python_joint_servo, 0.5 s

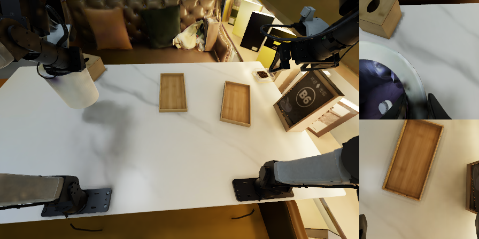R joints -14 78 98 -84 -6 -12, 277 -358 300, 45 0 -89, 0 -100 0, 98. L joints -2 79 76 -42 -3 -1, 389 304 249, 70 3 -71, 1 -100 -3, 21. Camera -77 -2 559, 57 -6 -82, -7 -100 2
right.servo_j([-0.238, 1.363, 1.717, -1.470, -0.107, -0.213])
right.gripper.move(0.098)
left.servo_j([-0.038, 1.381, 1.327, -0.738, -0.051, -0.010])
left.gripper.move(0.021)

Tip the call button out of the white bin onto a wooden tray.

left.servo_j([-0.182, 1.225, 1.230, -0.755, 0.066, 0.126])
left.gripper.move(0.000)
